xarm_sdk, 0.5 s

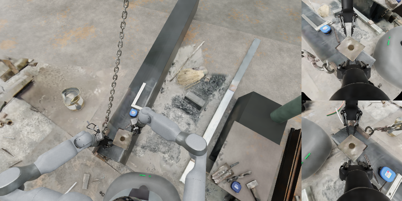R 459 150 298, -20 35 -92, 85 52 1, 29. L 368 276 302, 19 -35 -92, -87 -49 0, 28. Camera 150 -38 1524, 44 7 -89, 15 -99 0
right.set_servo_cartesian([459.4, 149.6, 297.9, 179.2, -23.6, 121.7])
right.set_gripper_position(254)
left.set_servo_cartesian([367.6, 275.6, 301.5, 179.9, -23.5, -60.8])
left.set_gripper_position(248)

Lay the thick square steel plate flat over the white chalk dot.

right.set_servo_cartesian([451.6, 154.2, 301.3, 179.5, -24.0, 121.1])
right.set_gripper_position(245)
left.set_servo_cartesian([366.8, 276.2, 302.8, 179.8, -23.5, -61.5])
left.set_gripper_position(247)
